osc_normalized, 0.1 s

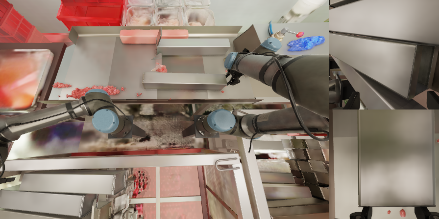R 329 -468 76, 1 18 -98, 100 -3 0, 60. L -304 869 64, 2 -83 -56, -15 55 -82, 87. Camera -112 -1 768, 30 -1 -95, -1 -100 1

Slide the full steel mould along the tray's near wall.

[-0.003, 0.019, -0.001, 0.000, 0.000, 0.000, -0.38, 0.000, 0.000, 0.000, 0.000, 0.000, 0.000, -1.00]
